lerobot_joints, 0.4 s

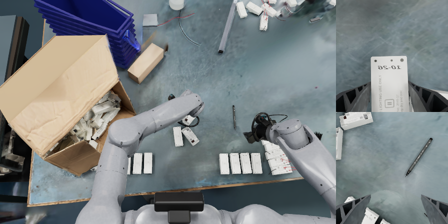R joints -6 5 -13 -113 66 44 20, 366 -331 179, 36 26 -90, 55 -84 -2, 56. L joints 19 -92 10 -52 -158 -24 73, 503 -24 62, 25 20 -95, 78 -62 8, 38. Camera 50 34 1220, 36 -1 -93, 0 -100 1
{"right_j1.pos": -6.2, "right_j2.pos": 4.9, "right_j3.pos": -12.6, "right_j4.pos": -113.1, "right_j5.pos": 66.2, "right_j6.pos": 44.2, "right_j7.pos": 19.6, "right_grip.pos": 72, "left_j1.pos": 19.2, "left_j2.pos": -92.1, "left_j3.pos": 9.7, "left_j4.pos": -52.4, "left_j5.pos": -157.8, "left_j6.pos": -24.5, "left_j7.pos": 73.0, "left_grip.pos": 49}

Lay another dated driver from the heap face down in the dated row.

{"right_j1.pos": -5.4, "right_j2.pos": 3.4, "right_j3.pos": -11.0, "right_j4.pos": -108.7, "right_j5.pos": 60.5, "right_j6.pos": 41.2, "right_j7.pos": 27.7, "right_grip.pos": 79, "left_j1.pos": 16.3, "left_j2.pos": -90.5, "left_j3.pos": 9.1, "left_j4.pos": -59.6, "left_j5.pos": -158.0, "left_j6.pos": -28.4, "left_j7.pos": 76.7, "left_grip.pos": 28}
